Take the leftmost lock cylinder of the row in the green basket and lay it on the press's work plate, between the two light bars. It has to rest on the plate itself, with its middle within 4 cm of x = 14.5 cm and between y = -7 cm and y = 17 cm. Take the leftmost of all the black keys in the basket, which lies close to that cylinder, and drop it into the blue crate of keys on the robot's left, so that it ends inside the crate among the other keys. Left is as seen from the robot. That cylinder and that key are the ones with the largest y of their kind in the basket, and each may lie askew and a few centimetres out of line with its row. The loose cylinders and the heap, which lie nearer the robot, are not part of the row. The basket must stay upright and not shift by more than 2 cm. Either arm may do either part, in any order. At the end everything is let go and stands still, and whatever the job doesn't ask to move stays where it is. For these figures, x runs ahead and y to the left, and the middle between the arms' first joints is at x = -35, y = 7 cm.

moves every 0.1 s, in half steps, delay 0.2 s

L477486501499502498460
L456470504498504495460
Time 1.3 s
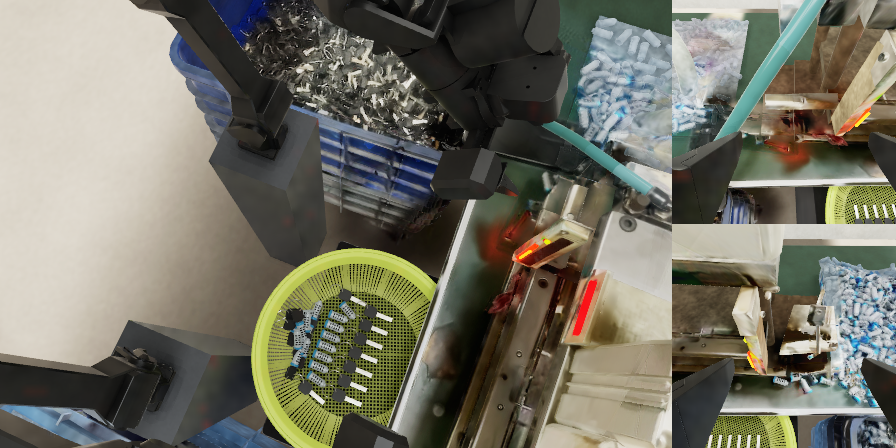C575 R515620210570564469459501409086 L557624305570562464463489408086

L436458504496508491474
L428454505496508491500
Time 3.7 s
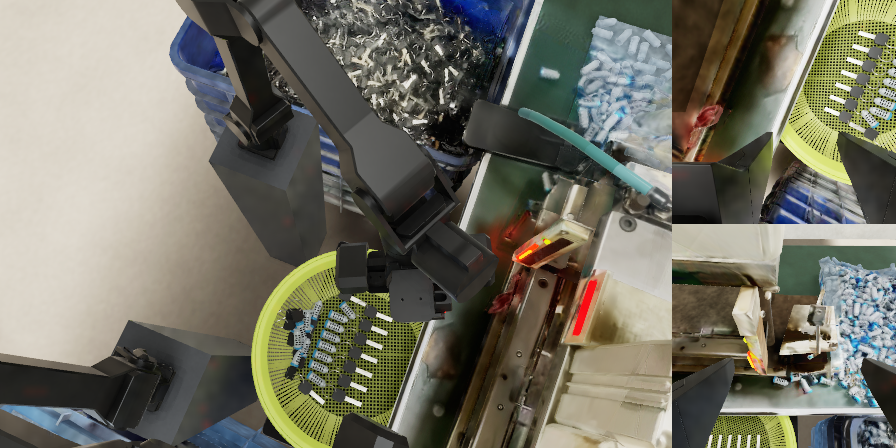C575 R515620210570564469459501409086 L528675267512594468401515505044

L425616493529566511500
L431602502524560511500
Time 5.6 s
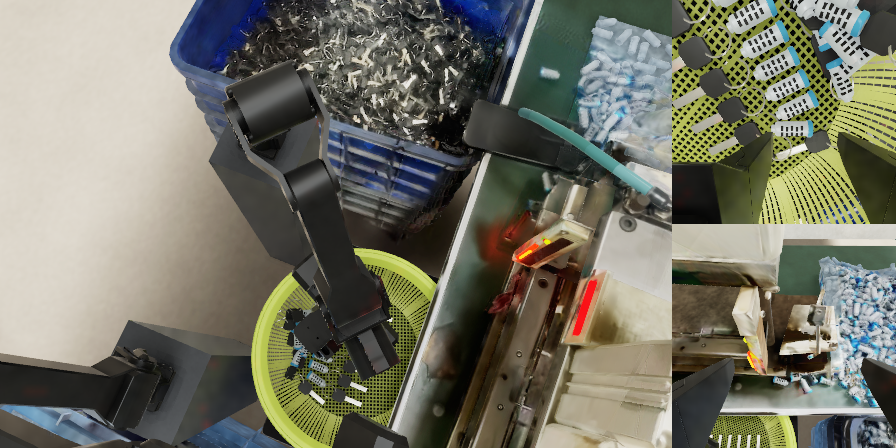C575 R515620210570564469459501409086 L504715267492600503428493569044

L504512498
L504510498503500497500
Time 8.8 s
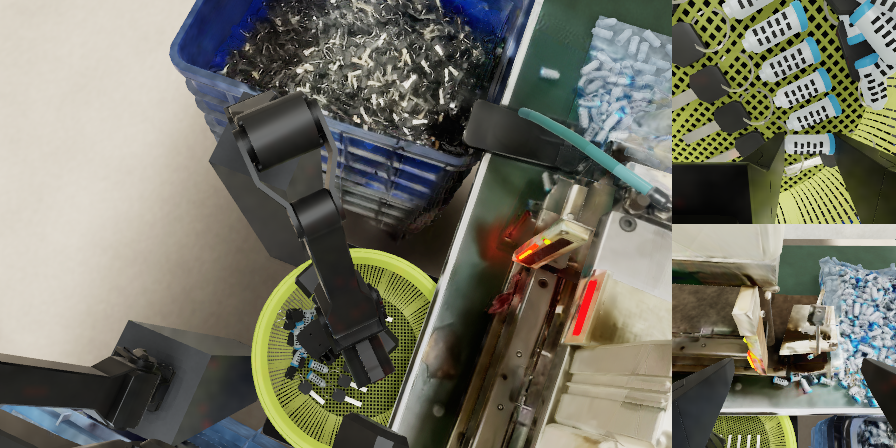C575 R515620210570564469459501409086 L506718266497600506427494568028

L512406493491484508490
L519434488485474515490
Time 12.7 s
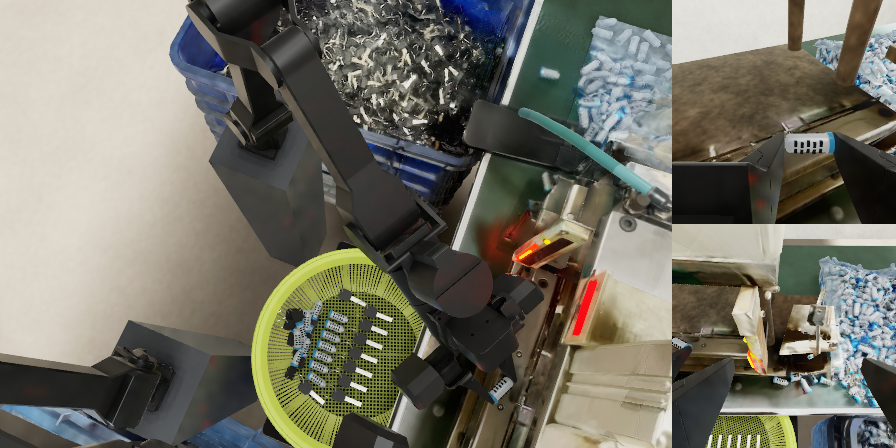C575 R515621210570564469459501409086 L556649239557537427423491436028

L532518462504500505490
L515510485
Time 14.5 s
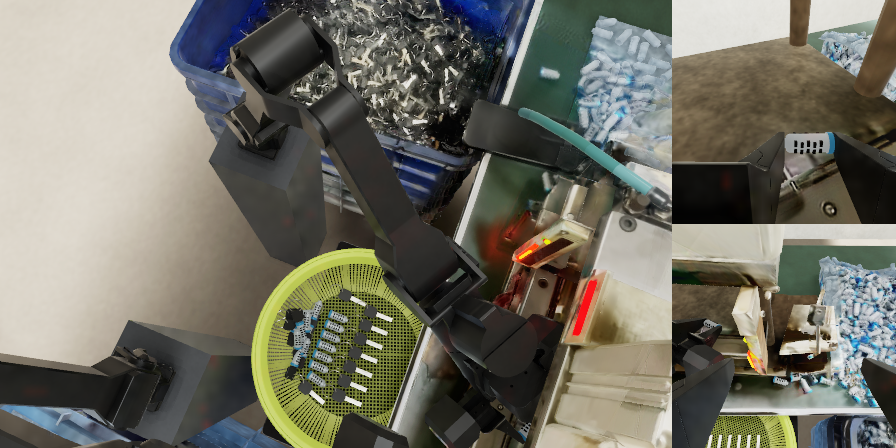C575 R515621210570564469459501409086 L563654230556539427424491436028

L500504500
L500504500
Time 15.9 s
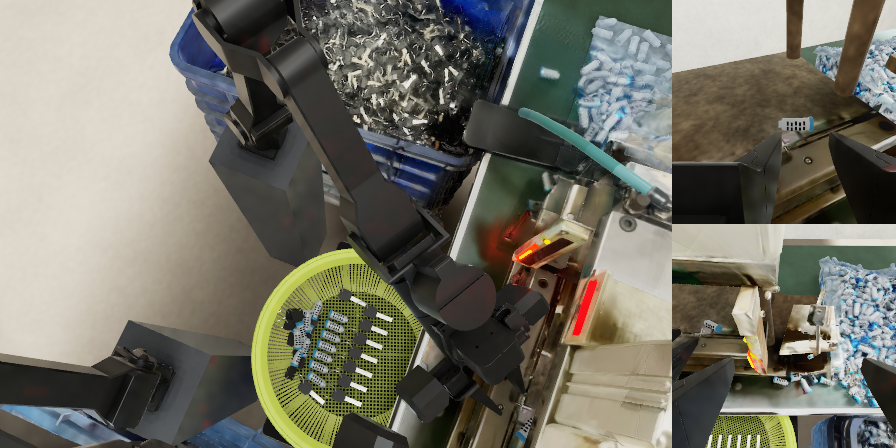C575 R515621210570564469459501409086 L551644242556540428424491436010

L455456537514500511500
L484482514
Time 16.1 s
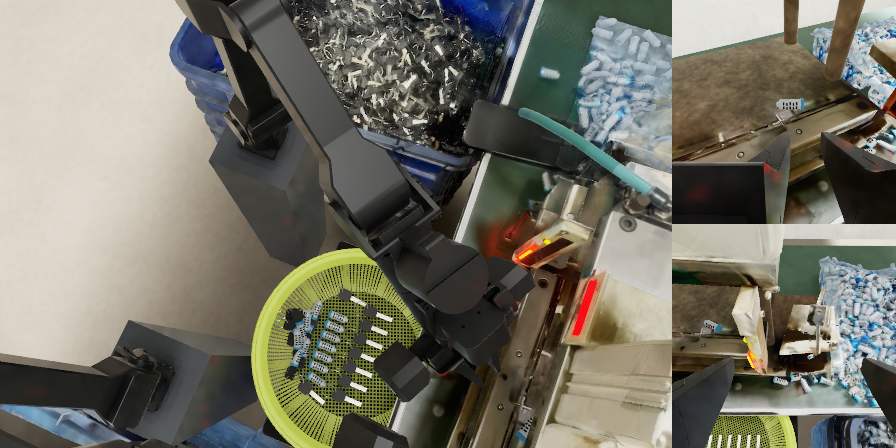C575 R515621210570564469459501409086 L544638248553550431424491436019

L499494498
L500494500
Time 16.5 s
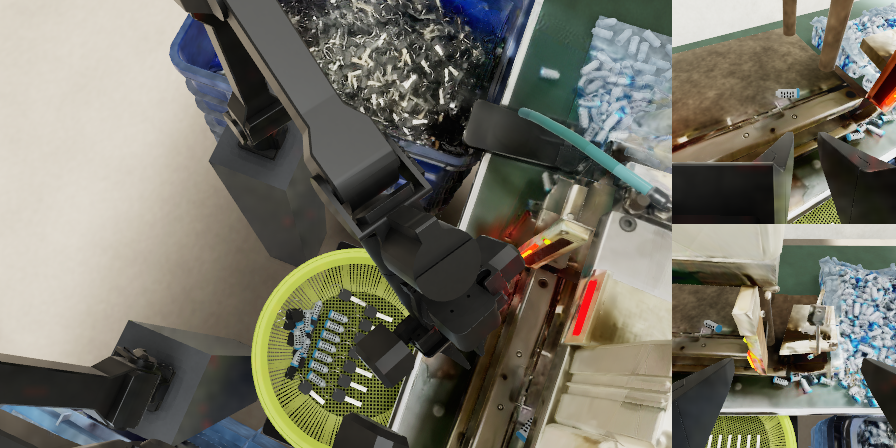C575 R515621210570564469459501409086 L543636250553552433425491435017

L499496498
hold
hold
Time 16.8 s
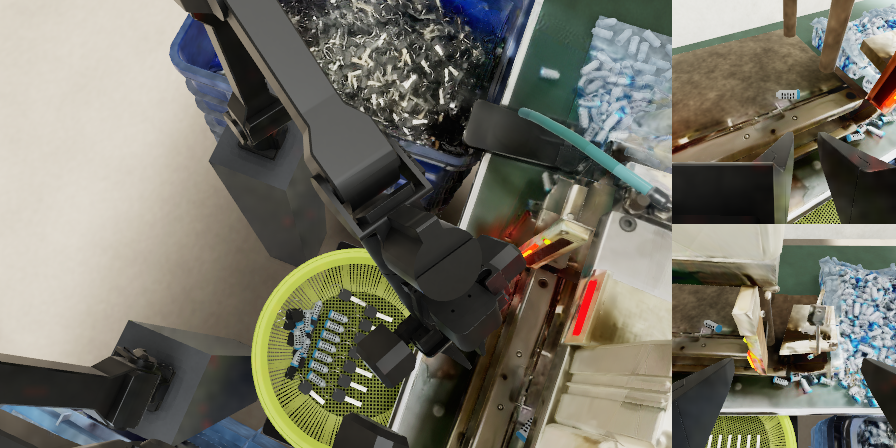C575 R515621210570564469459501409086 L543636250553552432425491435017

hold
L497524497503500507500
L485594496511494526500
L468680501524486546500
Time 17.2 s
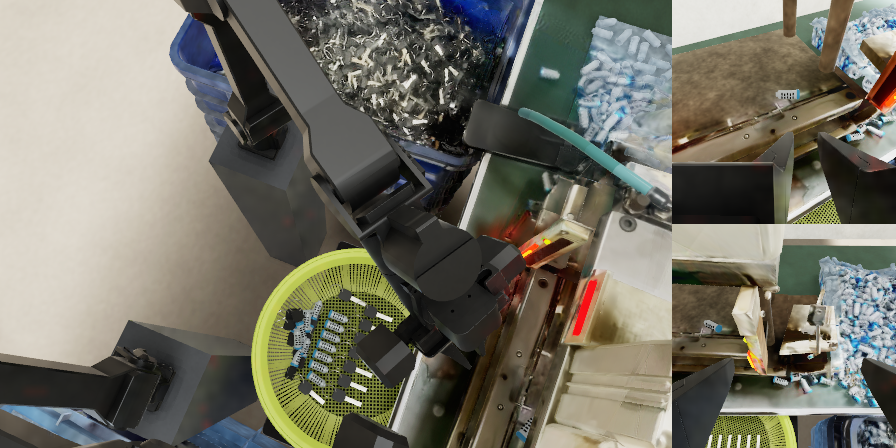C575 R515621210570564469459501409086 L543637250552552433425491435017

L442746521535476561500
L418764553545468563500
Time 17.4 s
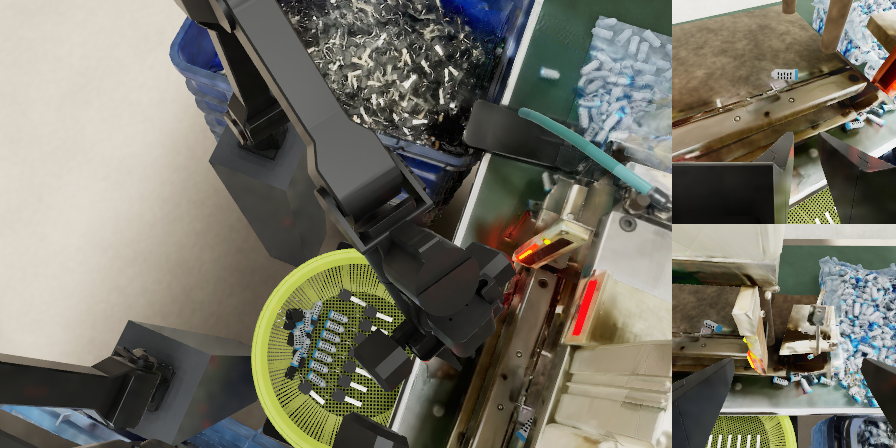C575 R515621210570564469459501409086 L539654250546565439429485431017

L402752586550464559500
L401710604549464548500
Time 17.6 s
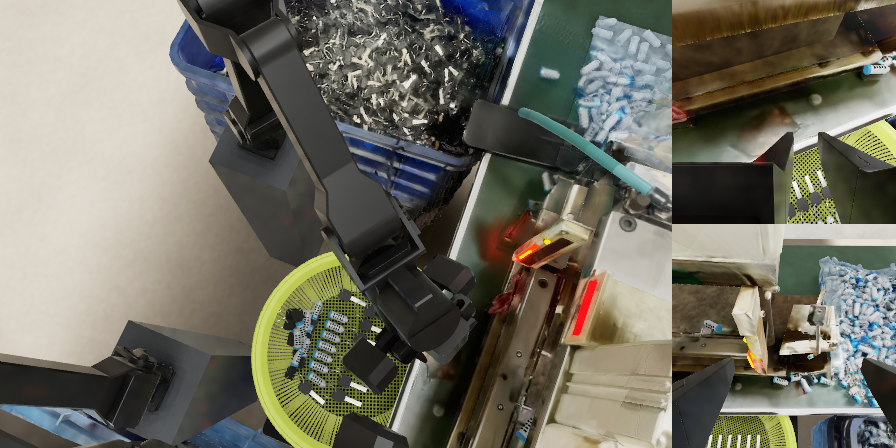C575 R515621210570564469459501409086 L531682256536582455441482421017

L414656603543470534500
L446590572528480518500
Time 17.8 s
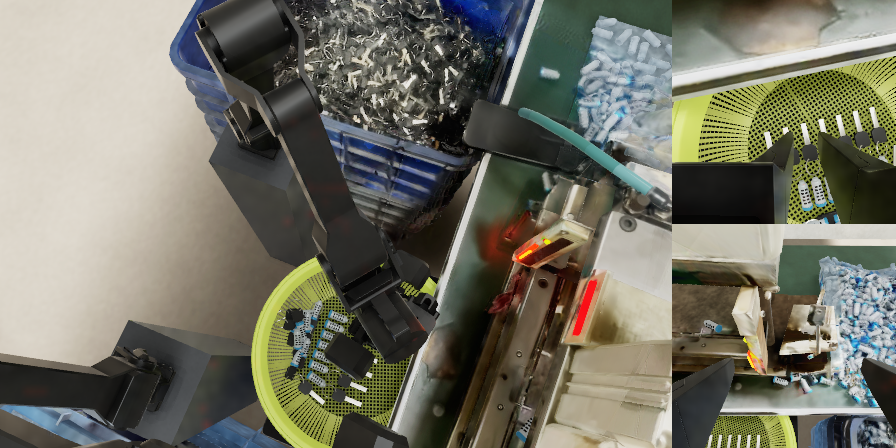C575 R515621210570564469459501409086 L521704267524594475455488412017

L479534531511492506500
L496506506
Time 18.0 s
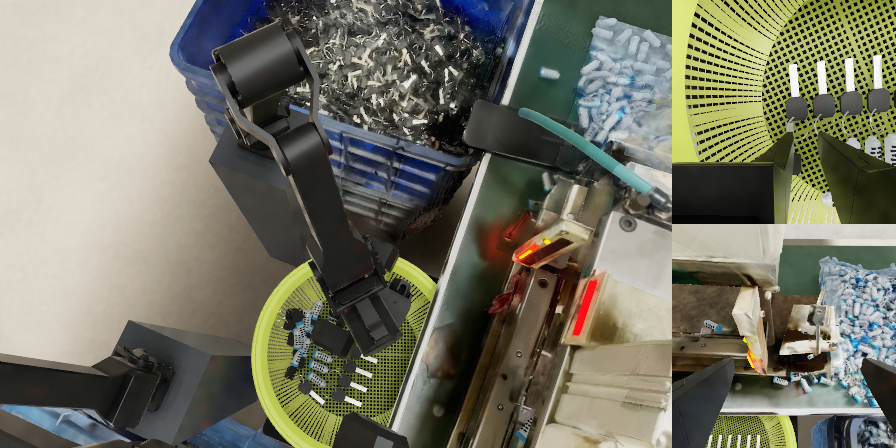C575 R515621210570564469459501409086 L514715277519597488463496407017

hold
hold
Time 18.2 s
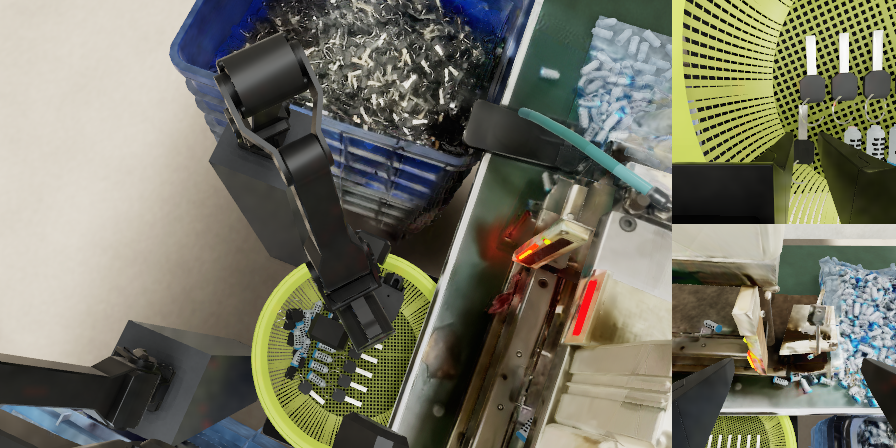C575 R515621210570564469459501409086 L514715277519597489463496407017

hold
hold
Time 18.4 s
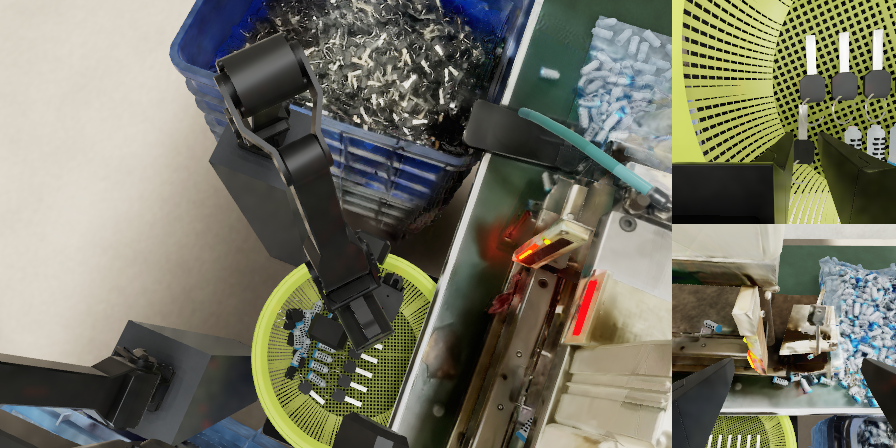C575 R515621210570564469459501409086 L514715277519598489463496407017

L500502500502500504500
L502508499503500507500
L501508497503498507500
L501510497503498507500
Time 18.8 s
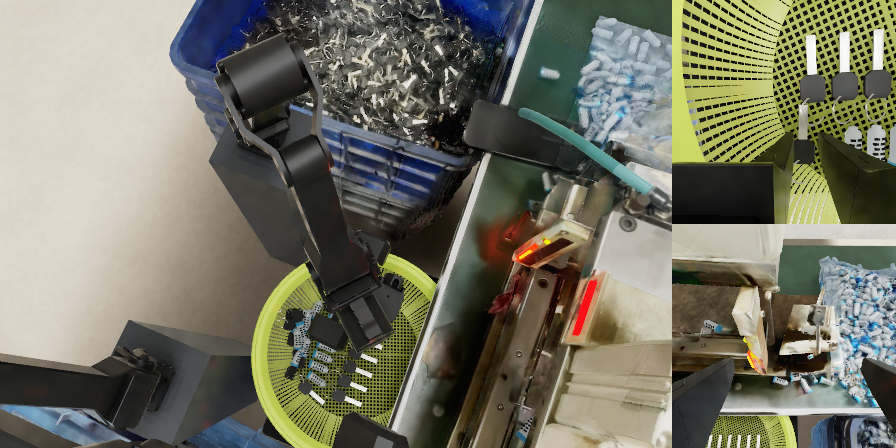C575 R515621210570564469459501409086 L514716277518598490464497407017

L502506499
L502506499502500504500
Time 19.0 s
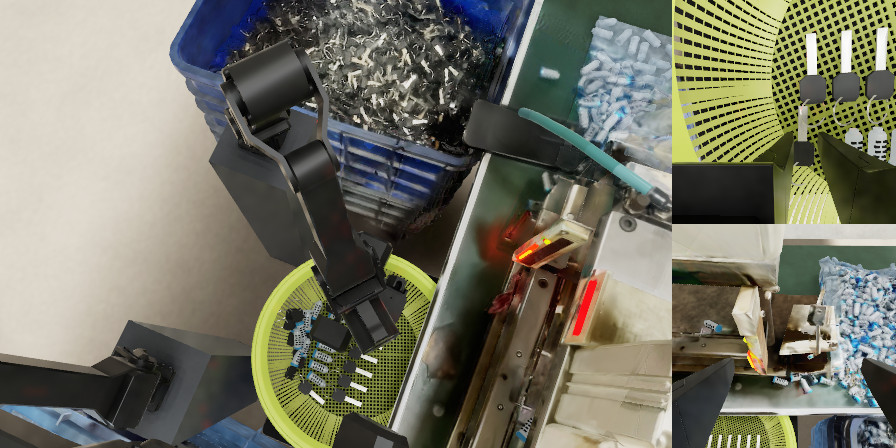C575 R515621210570564469459501409086 L514717277515598491464497407017

L500508500
L502510499502500504500
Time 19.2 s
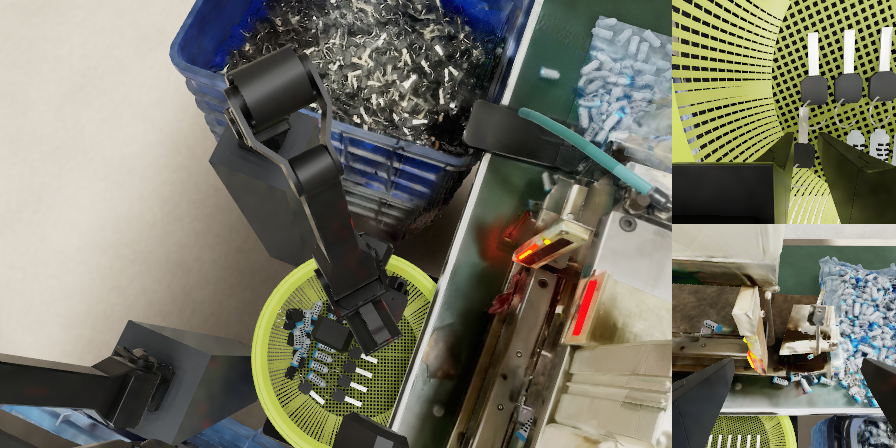C575 R515621210570564469459501409086 L514717277514599491465497407017

L502510499502500505500
L501506497
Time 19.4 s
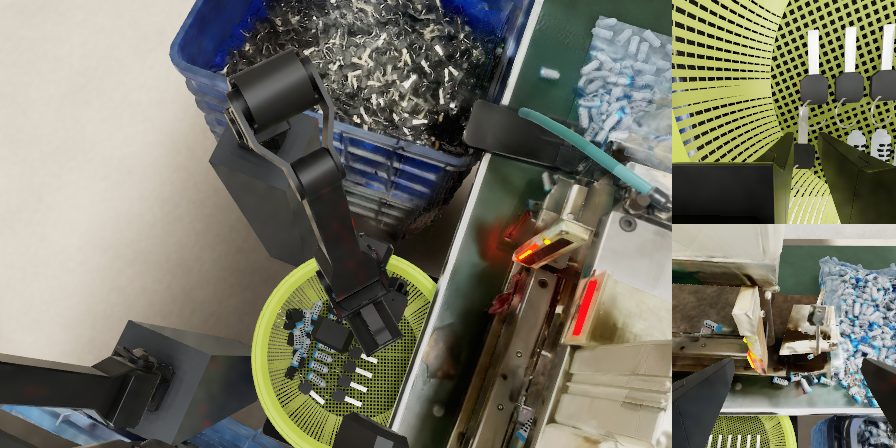C575 R515621210570564469459501409086 L514718277513599492464497407017

L500506500
L501510502
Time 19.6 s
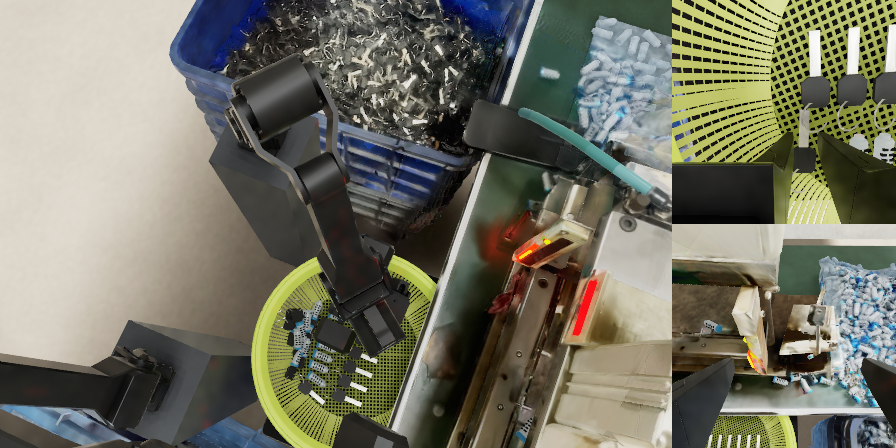C575 R515621210570564469459501409086 L514719277511599492465497407017

L502510499
L500510500
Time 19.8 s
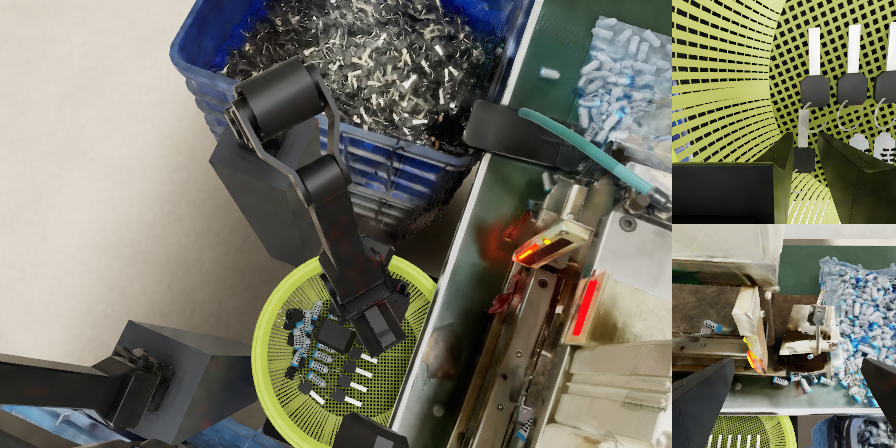C575 R515621210570564469459501409086 L514720277511599492465497407017

L500506500
L500506500
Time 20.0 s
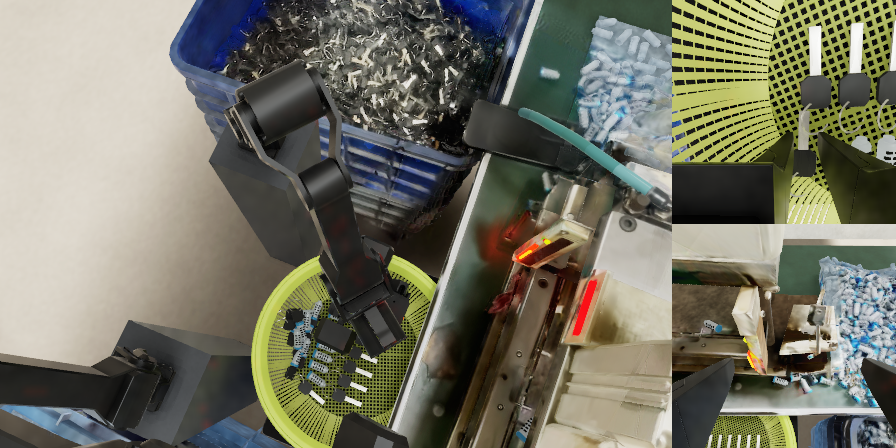C575 R515621210570564469459501409086 L514721277511599492465497407017

L500508500
L500508500
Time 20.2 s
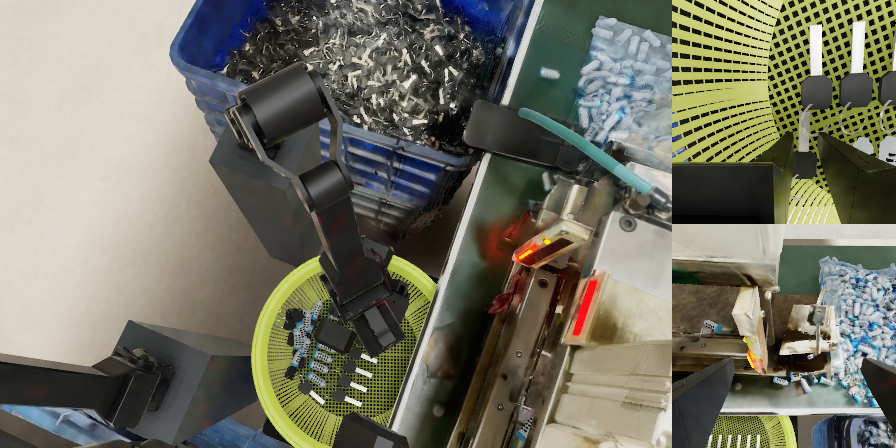C575 R515621210570564469459501409086 L514721277511599492465497407017

L500508500
L500508500
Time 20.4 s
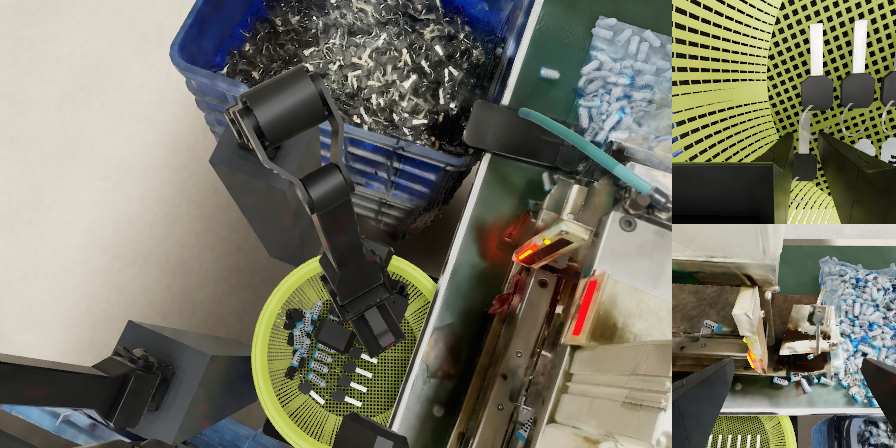C575 R515621210570564469459501409086 L514722277511599492464497407017

L500500500
L500500500
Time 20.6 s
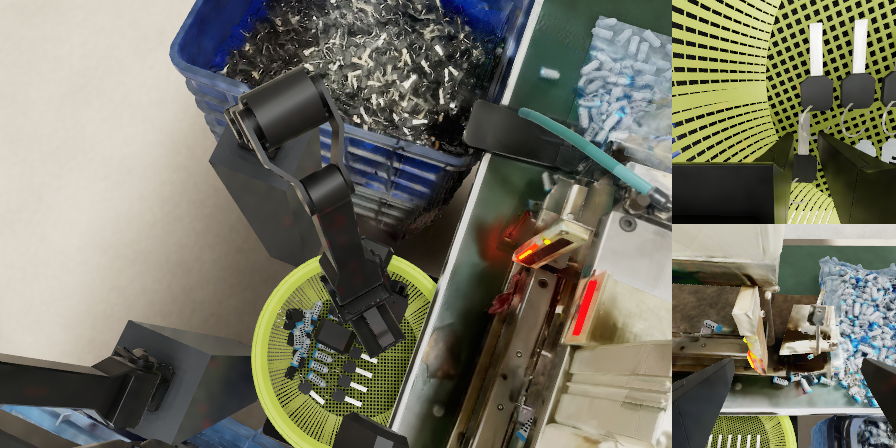C575 R515621210570564469459501409086 L514722277511599492464497407017

L500500500
L500498500
L501498502
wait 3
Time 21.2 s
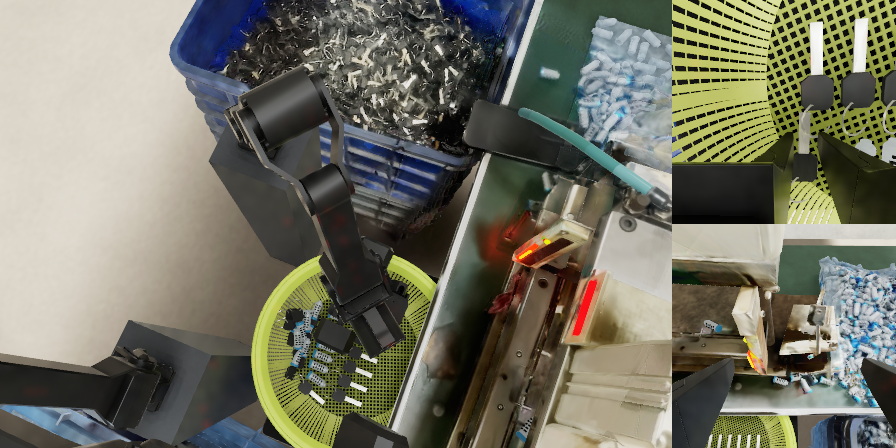C575 R515621210570564469459501409086 L514722277511599492464497407017

hold
L500500500500500500484
L500500500500500500484
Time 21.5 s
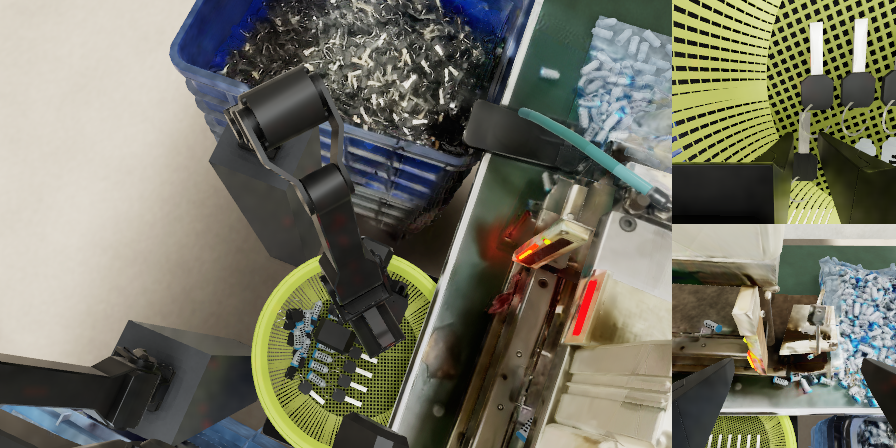C575 R515621210570564469459501409086 L514722277511599492464497407017

L500500500500500500495
hold
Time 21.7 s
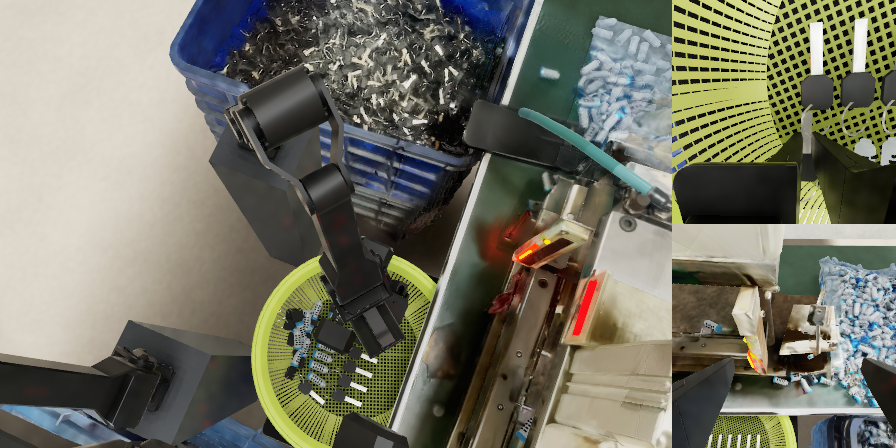C575 R515621210570564469459501409086 L514722277511599492464497407005

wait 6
L500478500
L500456500
L500428515500498500496
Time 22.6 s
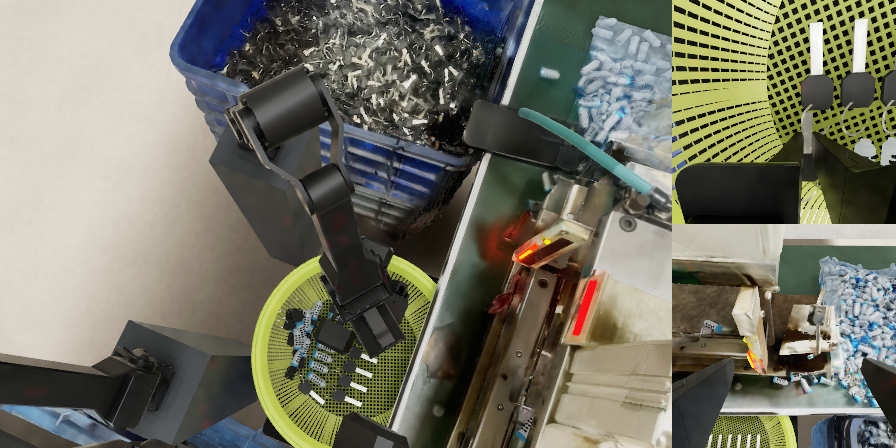C575 R515621210570564469459501409086 L514721276512599492464496407005

L502412530500496500496
L505418557500492500496
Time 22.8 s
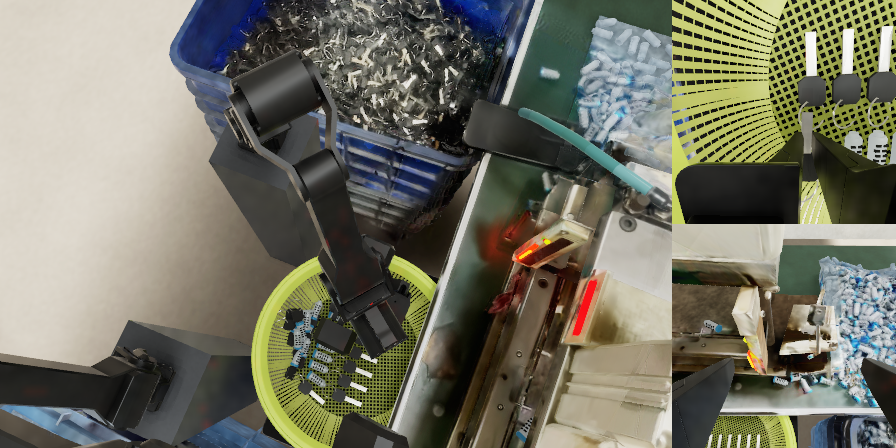C575 R515621210570564469459501409086 L514714277511599492465497406005

L504434579500488500496
L504444590500486500496
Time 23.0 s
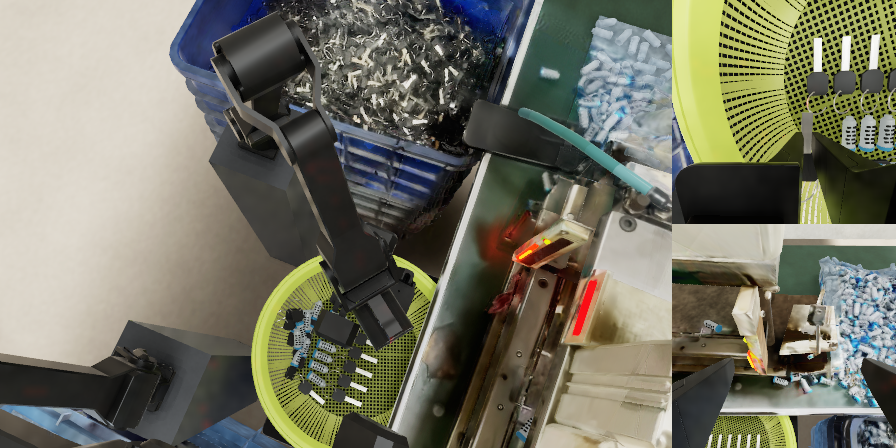C575 R515621210570564469459501409086 L515705282512599492467496406005

L504444590501486502496
L507444591501486502496
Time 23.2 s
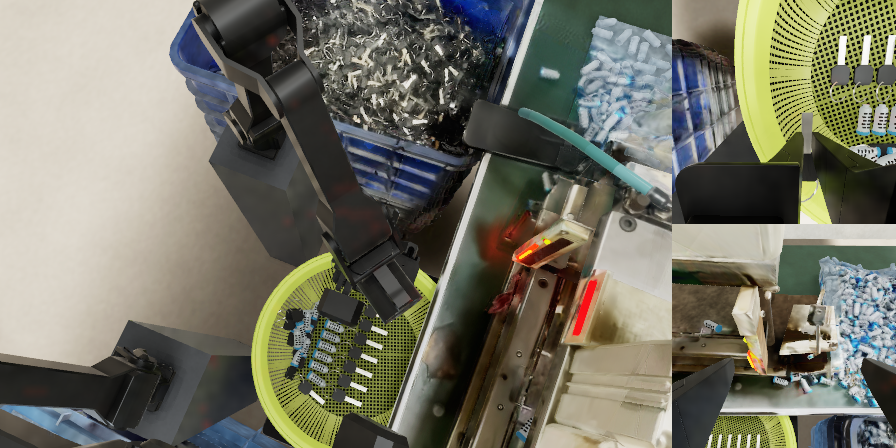C575 R515621210570564469459501409086 L515699291512599493472496404005

L507444591500486500496
L505446592502486499496
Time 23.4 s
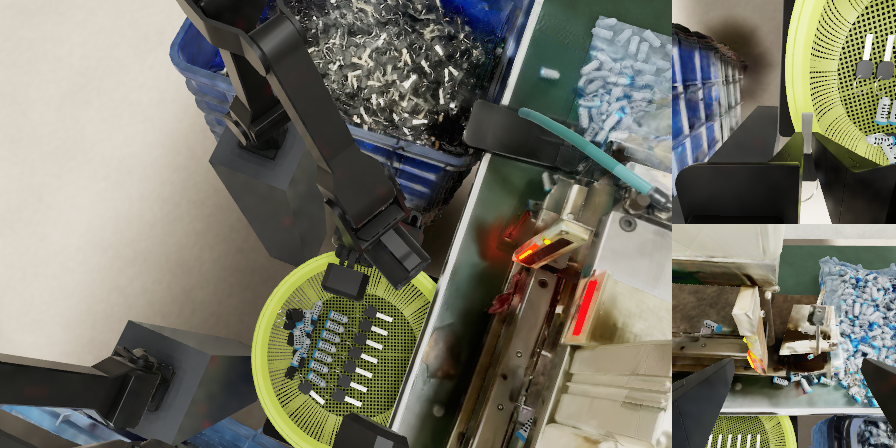C575 R515621210570564469459501409086 L516693300512599493477496403005

L504444590500486500496
L506446589500488500496
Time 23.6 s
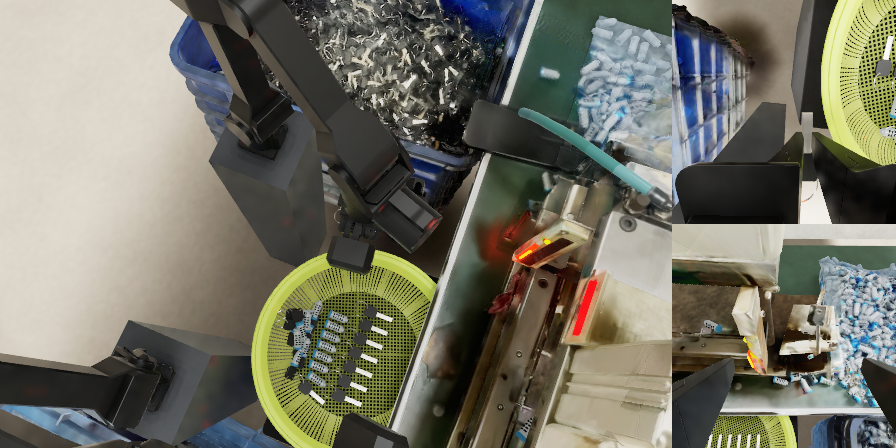C575 R515621210570564469459501409086 L516687309513599494482496402005

L506444589500488500496
L506444589500486500496
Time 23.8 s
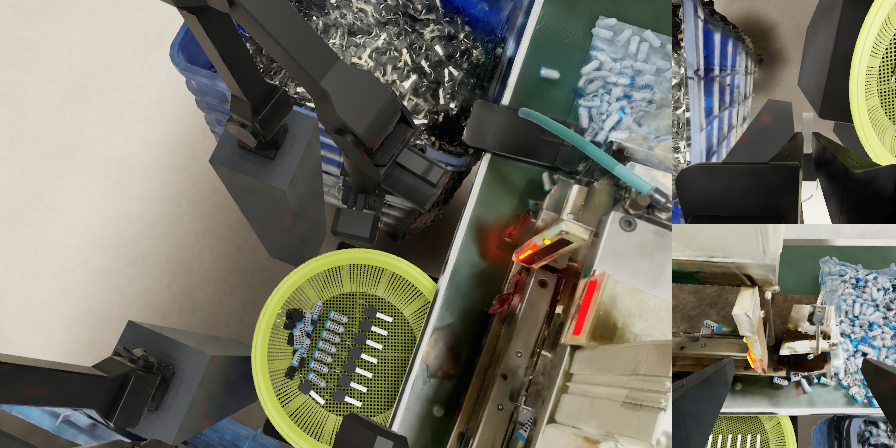C575 R515621210570564469459501409086 L517681318513599494487496401005

L506444589501486502496
L504468553500492500496
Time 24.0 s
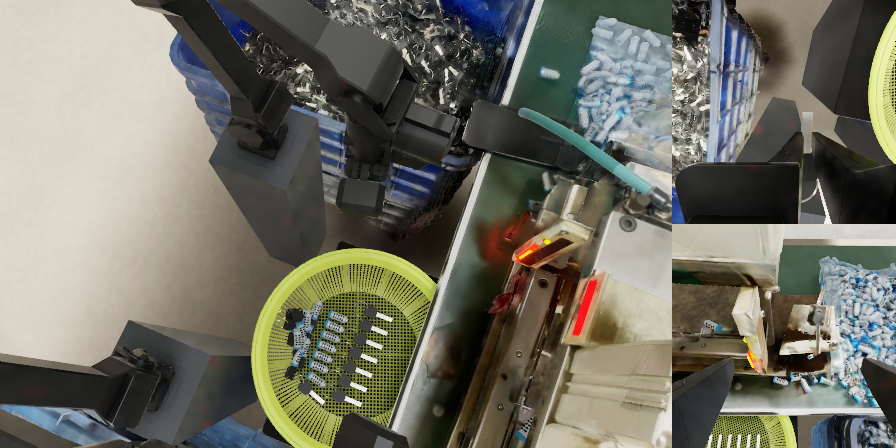C575 R515621210570564469459501409086 L518676327513599494492495400005

L501490517
hold
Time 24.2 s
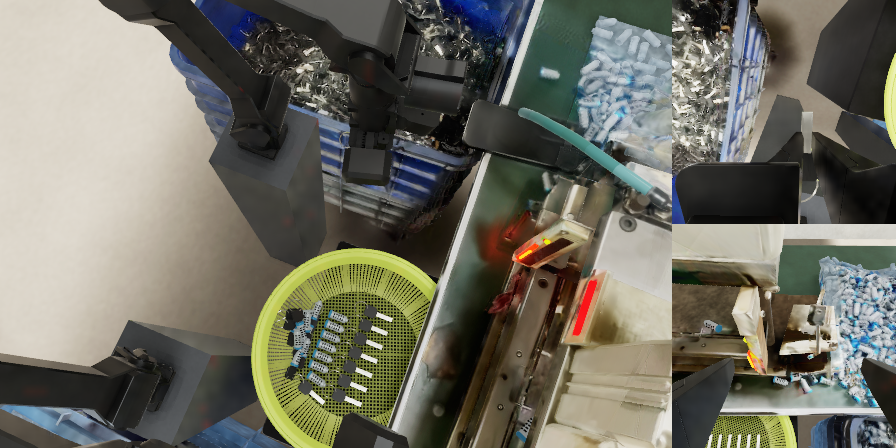C575 R515621210570564469459501409086 L518671334513599495495495400005

hold
hold
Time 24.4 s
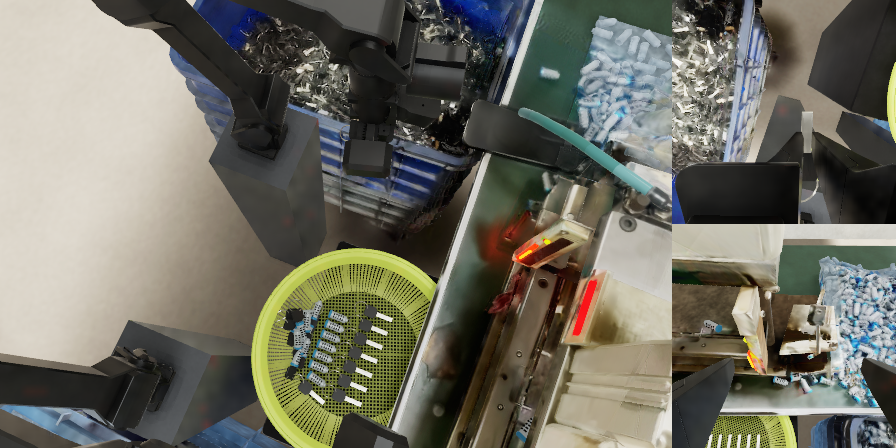C575 R515621210570564469459501409086 L518672334513599494495495400005

L503502503
L517510510501498502496
L537520521503496503496
L554534533503494503496
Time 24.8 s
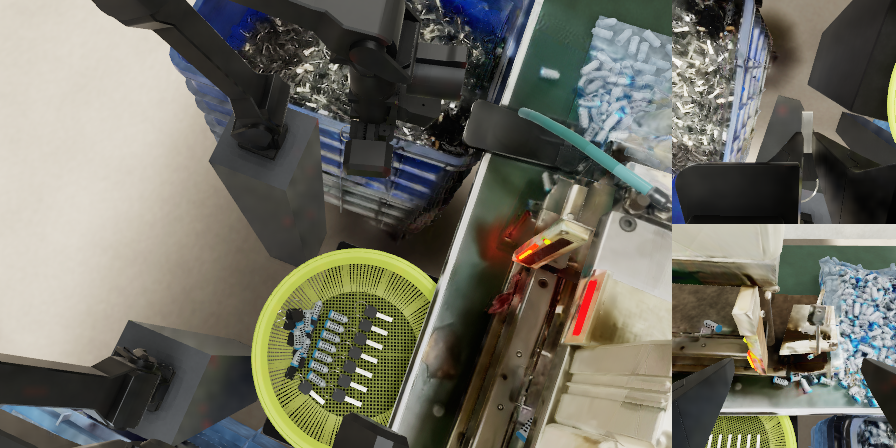C575 R515621210570564469459501409086 L519672334512599495496495400005

L564546551503492501496
L569560568502492504496
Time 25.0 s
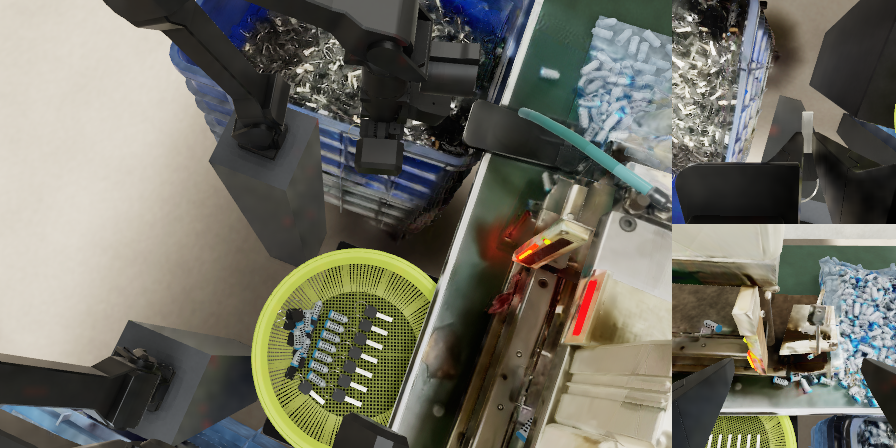C575 R515621210570564469459501409086 L524675337511599496498496400005

L568574586502490504496
L561588604502490504496
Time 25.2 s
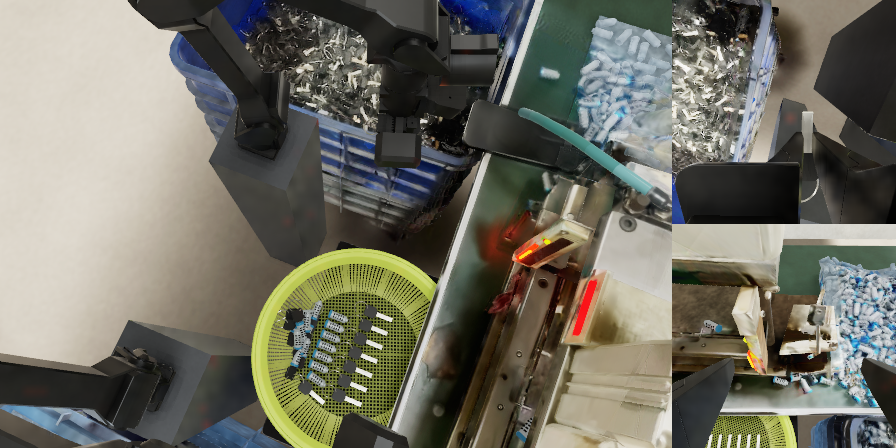C575 R515621210570564469459501409086 L531681344511599496501496400005

L545602618502490505496
L525612627501490506496
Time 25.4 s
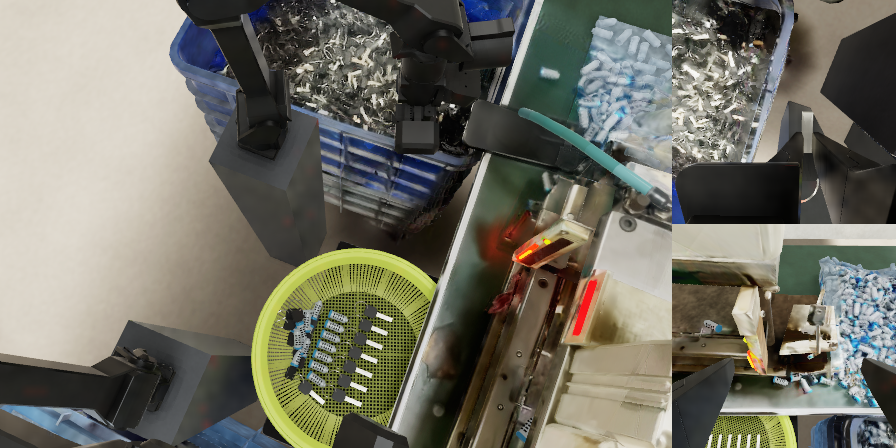C575 R515621210570564469459501409086 L537690354509600497505497400005

L504618629500488504496
L483622625500488504496
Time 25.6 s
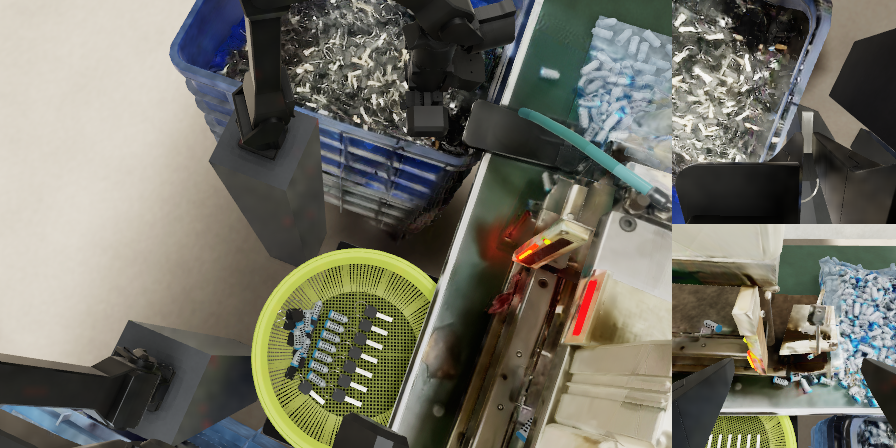C575 R515621210570564469459501409086 L540701366507600497509497400005

L463622616500490504496
L448618601499490503496
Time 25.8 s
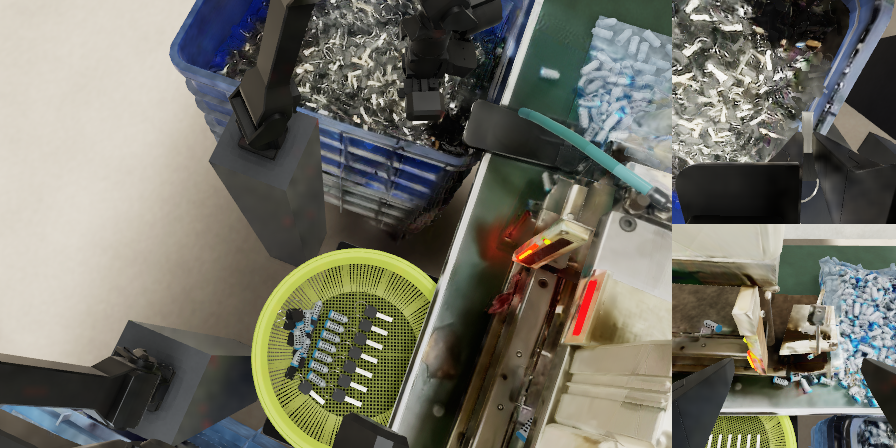C575 R515621210570564469459501409086 L538714379506600497514496401005

L441610585499490503496
L439598566497492503496
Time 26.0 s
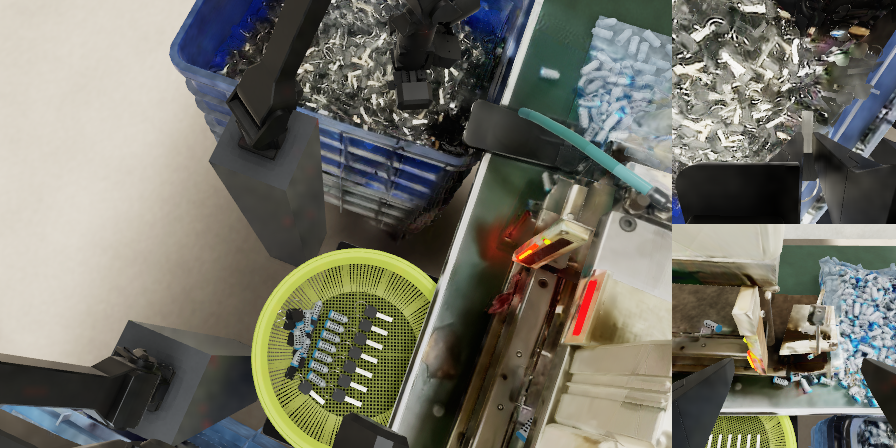C575 R515621210570564469459501409086 L533726389505600496517496402005

L445578548498494501496
L455558531
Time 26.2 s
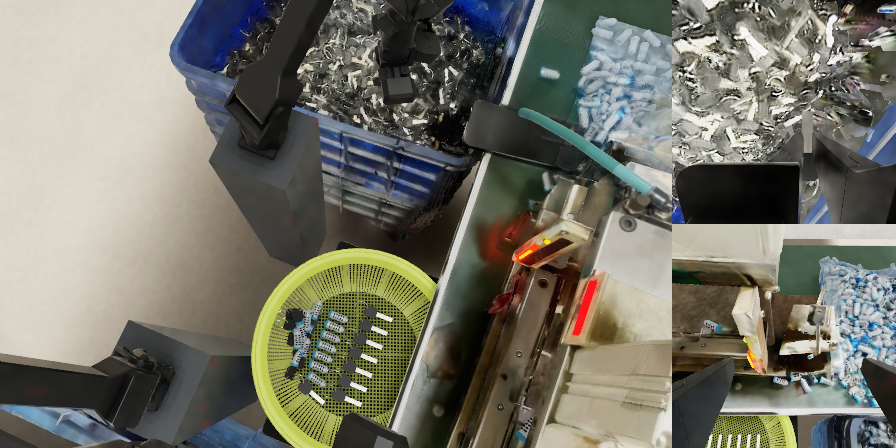C575 R515621210570564469459501409086 L527736396504600496520495402005

L472536516498498501496
L489514505
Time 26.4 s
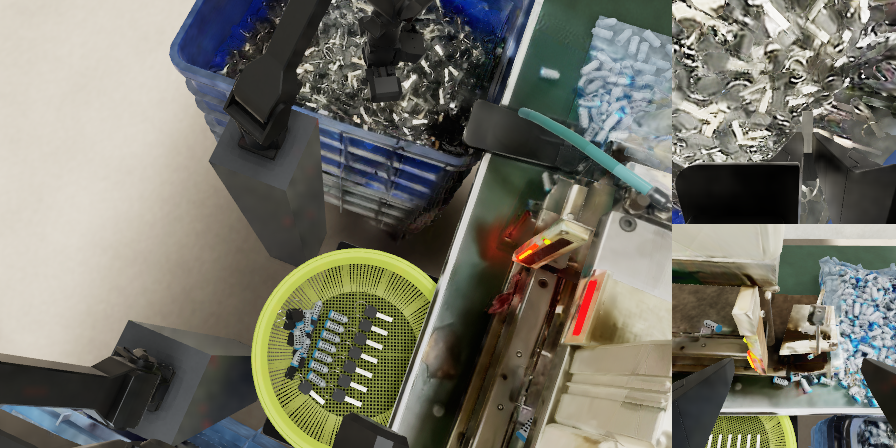C575 R515621210570564469459501409086 L522742399504600495522495403005

hold
hold
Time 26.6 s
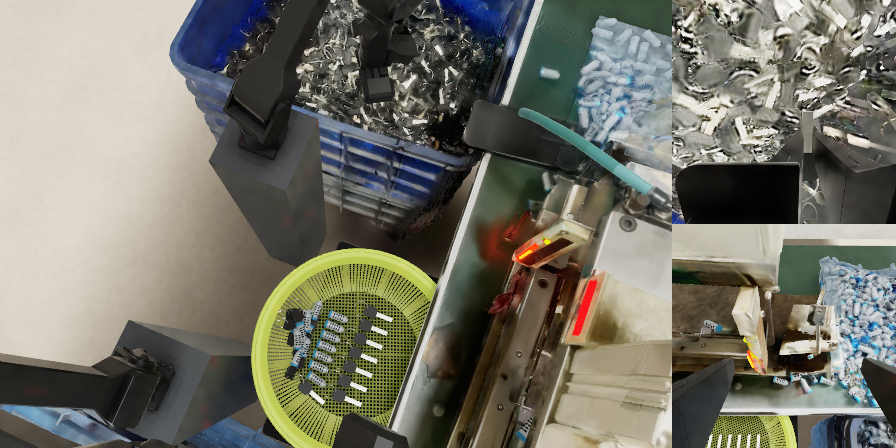C575 R515621210570564469459501409086 L521744400504600495522494403005

hold
hold
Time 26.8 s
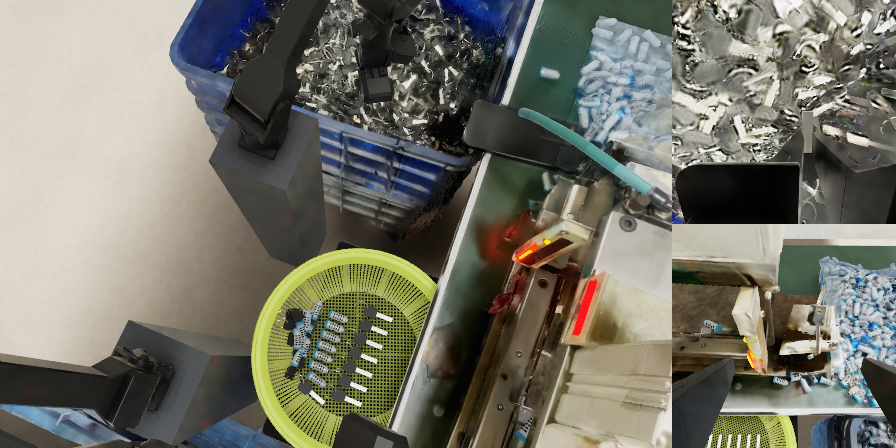C575 R515621210570564469459501409086 L520744400504600494522494403005

L500500500500500500532
L500498500500500500532
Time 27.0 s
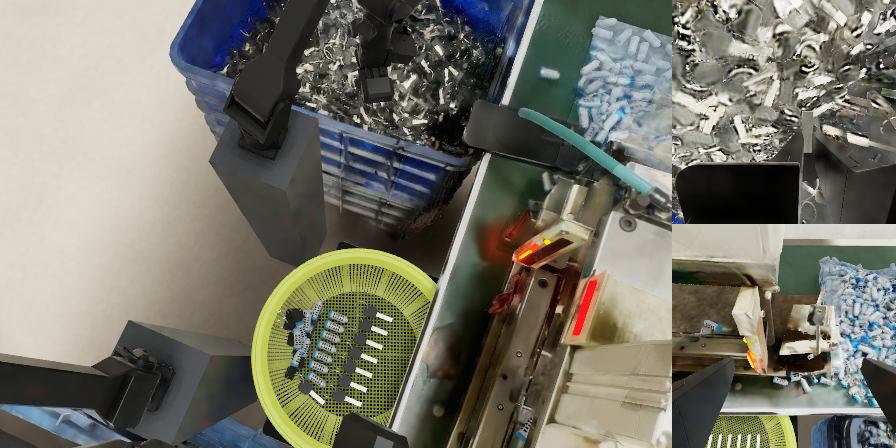C575 R515621210570564469459501409086 L520744400504600494522494403005

L500496500500500500526
L500494500
